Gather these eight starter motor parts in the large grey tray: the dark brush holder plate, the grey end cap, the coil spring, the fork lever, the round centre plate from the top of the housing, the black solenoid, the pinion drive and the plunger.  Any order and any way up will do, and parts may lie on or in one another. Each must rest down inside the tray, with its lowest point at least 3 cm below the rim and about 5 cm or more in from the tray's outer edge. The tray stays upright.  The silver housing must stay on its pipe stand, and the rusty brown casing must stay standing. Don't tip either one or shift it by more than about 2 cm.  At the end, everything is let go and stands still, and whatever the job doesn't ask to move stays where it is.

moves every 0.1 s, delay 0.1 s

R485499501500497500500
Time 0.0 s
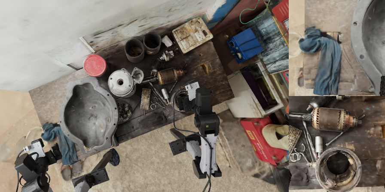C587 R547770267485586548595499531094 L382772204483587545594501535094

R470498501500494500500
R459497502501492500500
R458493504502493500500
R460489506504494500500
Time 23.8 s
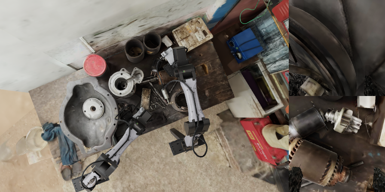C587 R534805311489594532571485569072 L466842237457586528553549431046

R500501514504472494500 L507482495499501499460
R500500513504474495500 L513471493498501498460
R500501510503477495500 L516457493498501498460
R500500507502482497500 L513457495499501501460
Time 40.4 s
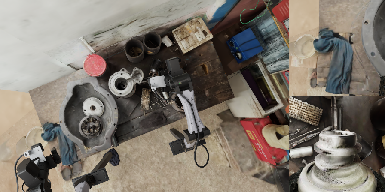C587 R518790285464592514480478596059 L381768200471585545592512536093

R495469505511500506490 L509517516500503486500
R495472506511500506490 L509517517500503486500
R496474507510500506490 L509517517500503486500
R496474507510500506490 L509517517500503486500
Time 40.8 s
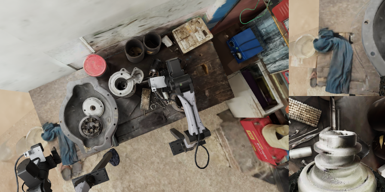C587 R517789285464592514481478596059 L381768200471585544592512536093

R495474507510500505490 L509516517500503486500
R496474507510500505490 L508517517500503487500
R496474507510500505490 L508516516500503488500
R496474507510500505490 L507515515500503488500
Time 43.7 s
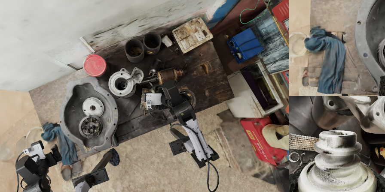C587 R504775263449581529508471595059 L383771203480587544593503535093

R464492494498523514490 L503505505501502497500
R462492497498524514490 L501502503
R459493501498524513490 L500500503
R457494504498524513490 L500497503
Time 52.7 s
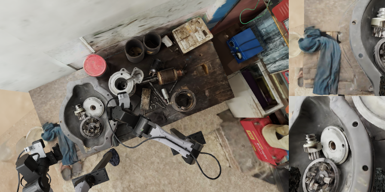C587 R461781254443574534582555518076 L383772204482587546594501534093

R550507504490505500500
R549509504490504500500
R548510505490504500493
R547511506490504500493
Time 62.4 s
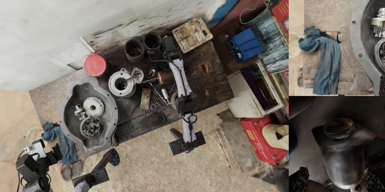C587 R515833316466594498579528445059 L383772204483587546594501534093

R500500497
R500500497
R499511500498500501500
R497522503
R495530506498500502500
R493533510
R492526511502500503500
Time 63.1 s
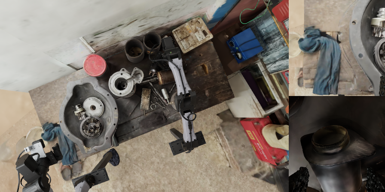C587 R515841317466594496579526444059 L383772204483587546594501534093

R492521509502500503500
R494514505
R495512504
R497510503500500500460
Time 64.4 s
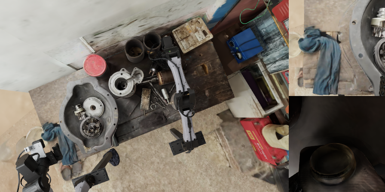C587 R516842316468595496579524443056 L383772204483587546594501534093

R489419502517501508460
R486429507516500508460
R485431507522500510490
R484427506529501511490
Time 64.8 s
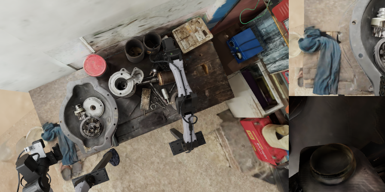C587 R517837315468595500578526443056 L383772204483587546594501534093

R485425508528501511490
R483423515525500511490
R484432517520499509490
R485424505524497511490
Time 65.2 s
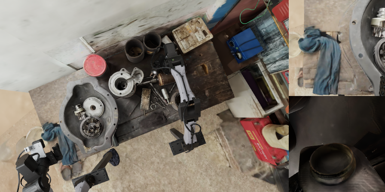C587 R517832313466594509576533444056 L383772204483587546594501534093

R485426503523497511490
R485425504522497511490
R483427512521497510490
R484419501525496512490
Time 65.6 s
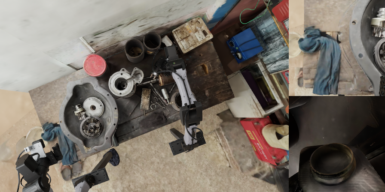C587 R517828311465593513576536446056 L383772204483587546594501534093

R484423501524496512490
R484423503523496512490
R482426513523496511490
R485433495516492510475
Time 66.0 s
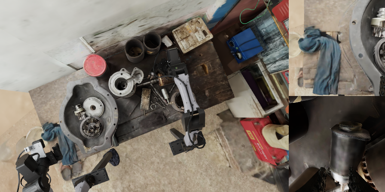C587 R517817309461589522574545450016 L383772204483587546594501534093

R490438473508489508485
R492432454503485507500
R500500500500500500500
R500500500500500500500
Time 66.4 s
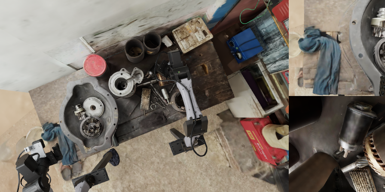C587 R516811302457589518576546453000 L383772204483587546594501534093

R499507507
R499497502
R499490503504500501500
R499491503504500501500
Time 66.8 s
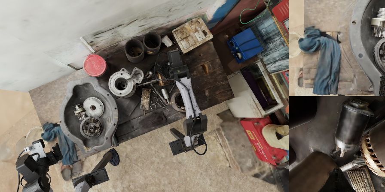C587 R517814303458589516576544452000 L383772204483587546594501534093

R494494502499506498500
R490497501495512495500
R487499501491517492500
R484499500490520490500
R486498499490522489514
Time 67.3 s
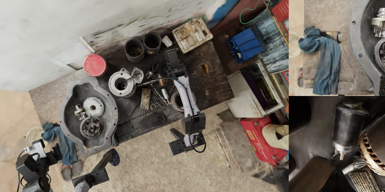C587 R513816304467594513570533437002 L383772204483587546594501534093

R490498497490524489510
R494498498491525488534
R495499497491526487526
R494502497491526486540
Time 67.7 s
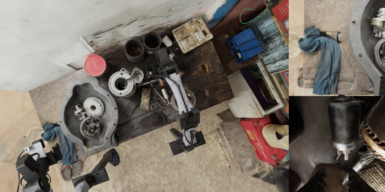C587 R511818304481598508556518419044 L383772204483587546594501534093

R494505495491525486527
R493511494492522487513
R493514494494518489500
R493513494495513490500
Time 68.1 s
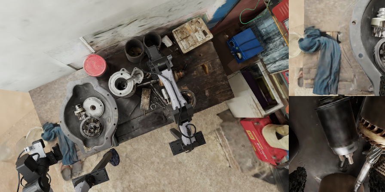C587 R508824304493600502540505409064 L383772204483587546594501534093

R493509496497510492500
R495501498499507495500
R496499497500504496500
R496498498500503497500
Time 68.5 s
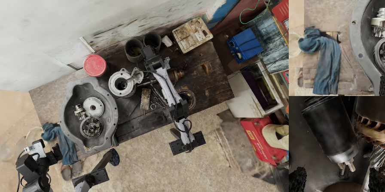C587 R507827304497600499533500406064 L383772204483587546594501534093

R494500498501502497500
R492502498500501497500
R492503497500501497500
R492503498500500497500
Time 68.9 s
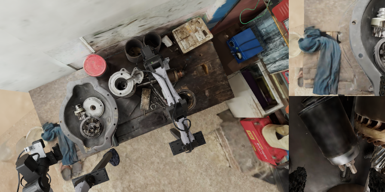C587 R506830304498600498531499405064 L383772204483587546594501534093

R494500498
R495496498
R496494498
R496493497
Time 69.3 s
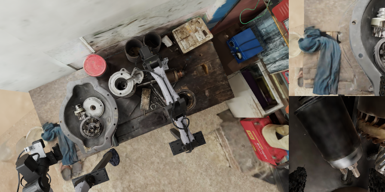C587 R506831304499600498531498405064 L383772204483587546594501534093

R496493497
R496493497
R496493497
R496493497
R496493497
R496493497
R496493497
R496493497
R496493497
R497494498
R498494499
R499494499
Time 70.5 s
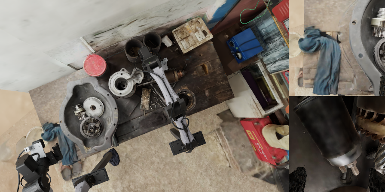C587 R505831304500600498531498405064 L383772204483587546594501534093

R499494499
R499495499
R499495499
R499495499
R499495499
R498495499
R498496499
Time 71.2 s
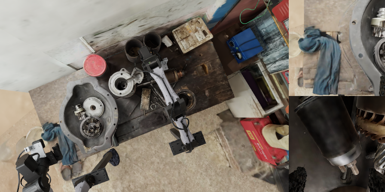C587 R505830304500600499532499405064 L383772204483587546594501534093

R499497499
hold
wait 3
R499510502500499500507
R498522502498497500507
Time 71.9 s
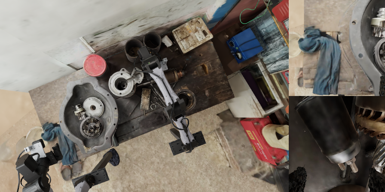C587 R505830304501600498532498405067 L383772204483587546594501534093

R497530504498497500500
R495539505498497500500
R495540505
R494536505
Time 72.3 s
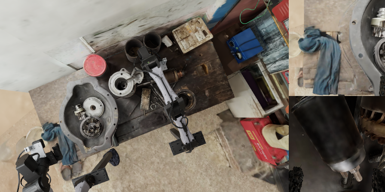C587 R504836304502600497532496405070 L383772204483587546594501534093

R493528505
R493524504
R493516506501498502500
R492511508501498502500
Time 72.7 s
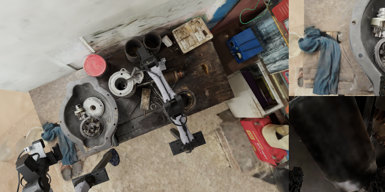C587 R503841305501600497532497405071 L383772204483587546594501534093

R489508514504499506500
R486504519508500509500
R484501521512502515500
R481498524517503520500
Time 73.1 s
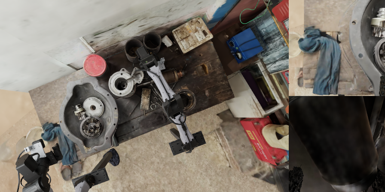C587 R502846305499600497532498405071 L383772204483587546594501534093

R477487530523504525493
R475471536527505529493
R476470537525505528494
R477472537523504526500
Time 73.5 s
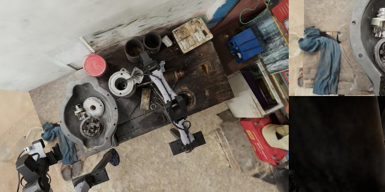C587 R500846307486598510528514405064 L383772204483587546594501534093

R480474534519503521500
R482474532517502517500
R489471524514502511504
R497469514510503506500
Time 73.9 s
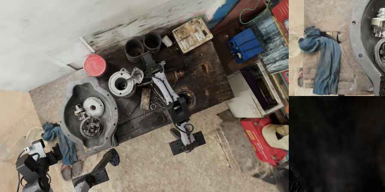C587 R497846310478596517523522405064 L383772204483587546594501534093

R506461510507505500500
R513452508504507495500
R521445510502510488500
R527446510500511484500
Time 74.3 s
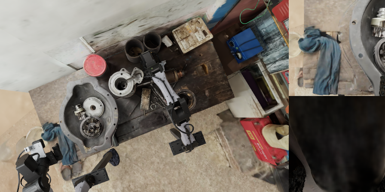C587 R500834313484597520518523404066 L383772204483587546594501534093

R527465505498510484500
R526494495493508485500
R525516487489506486500
R521517489490505488500
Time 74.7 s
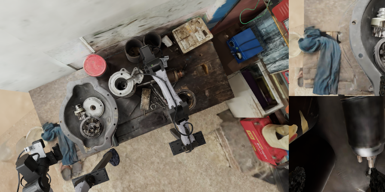C587 R504826314496598520514521403066 L383772204483587546594501534093

R516508495494504492500
R512500499497504494500
R509500500498503496500
R507503500499502497500
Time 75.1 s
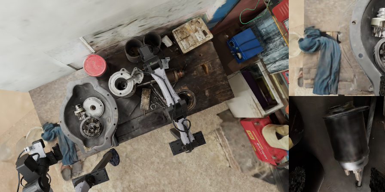C587 R507826313503599516512515402066 L383772204483587546594501534093

R506506499
R505507500
R504507500
R504507500
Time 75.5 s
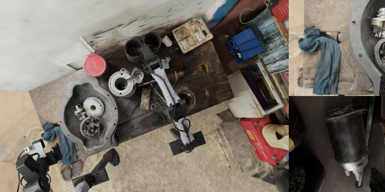C587 R507826313505599516512515402066 L383772204483587546594501534093

R504507500
R504507500
R504507500
R504507500
R504507500
R504507500
R503506500
R503504501
R502504501
R502503501
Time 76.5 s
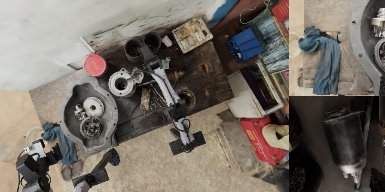C587 R508827313505599515512514402066 L383772204483587546594501534093

R502503502
R502502502
R502502502
R502502502
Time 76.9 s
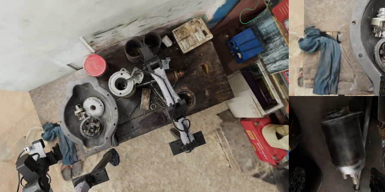C587 R508828312505599514512514402066 L383772204483587546594501534093

R501501503
R501500503
R501500503
R501500503
R501500503
R501503504500495500500
R502506505500489499500
R502509506500484499500
R501512507500481498500
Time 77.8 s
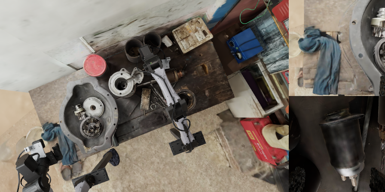C587 R509829313506599514518513402066 L383772204483587546594501534093

R500510506500479498500
R498507506501478499500
R497515505500483499500
R496521505501489500500
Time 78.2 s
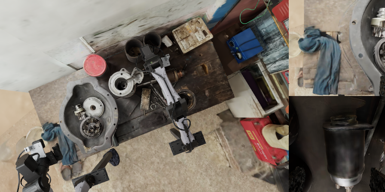C587 R509833313506599514536510407066 L383772204483587546594501534093

R495515507502494501500
R494516507502496502500
R493513509503497502500
R493516506502497502500
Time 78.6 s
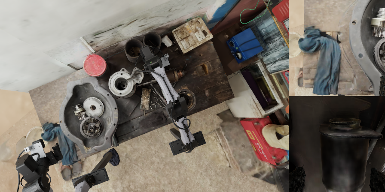C587 R509837314506599514537511408066 L383772204483587546594501534093

R494516505501497502500
R493515505501497502500
R493514505501497502500
R493513505501497502500
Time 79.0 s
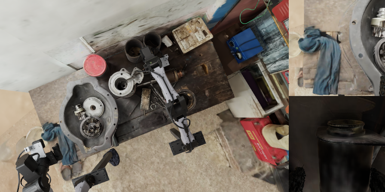C587 R509840314506599514538510408066 L383772204483587546594501534093

R493514505501497502500
R492514505501497502500
R492513505501497502500
R492510505501497502500
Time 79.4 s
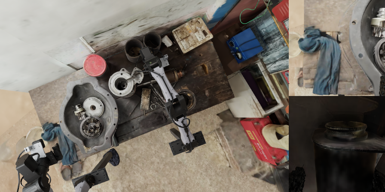C587 R509843314507599514538510408066 L383772204483587546594501534093

R493508504501498502500
R493506504501498502500
R493505504501498502500
R493505504501498502500
R493505504501498502500
R493505504501498502500
R493505504501498502500
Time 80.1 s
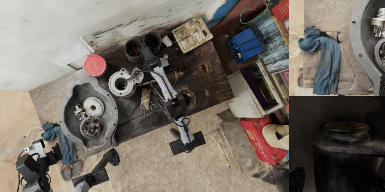C587 R509844314507599513538510408066 L383772204483587546594501534093

R493504503501498502500
R493500503502498502500
R494500503501498502500
R495499503
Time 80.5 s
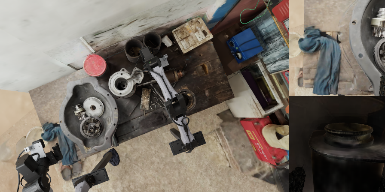C587 R509845314507599513539510408066 L383772204483587546594501534093

R495500503
R495499503
R495499503
R495500503
R495500503
R495499503
R495499503
R495499503
R494500503
R494499503
R495499503
R496499503
R495499503
R496497504
R496494505502499501500
R496494505502499501460
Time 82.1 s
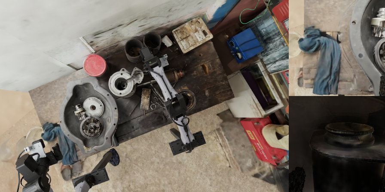C587 R509845314507599513539510408066 L383772204483587546594501534093

R496494505502499501460
R495493508504500502460
R495493508504500502460
R495493508504500502460
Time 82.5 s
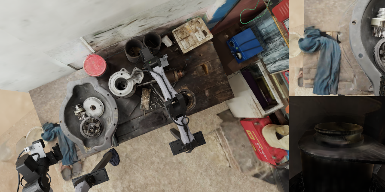C587 R509845313507599512539508408052 L383772204483587546594501534093

R496469508504500502490
R497445509504500502490
R497423510508498505490
R498426506509498505490
